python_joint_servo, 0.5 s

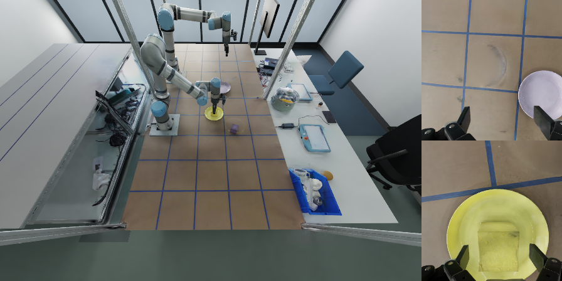R joints 89 -81 123 -134 -90 7, 457 -230 62, 0 0 -100, -12 -99 0, 87. L joints -84 -96 -91 -76 96 0, 575 321 297, 9 11 -99, 9 -99 -10, 87. Camera 417 -1129 1009, 0 51 -86, 100 0 0
right.servo_j([1.559, -1.405, 2.155, -2.330, -1.567, 0.129])
right.gripper.move(0.087)
left.servo_j([-1.472, -1.676, -1.582, -1.329, 1.672, 0.005])
left.gripper.move(0.087)

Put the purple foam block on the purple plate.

right.servo_j([1.397, -1.370, 1.888, -2.102, -1.573, 0.101])
left.servo_j([-1.357, -1.612, -1.650, -1.325, 1.669, 0.016])
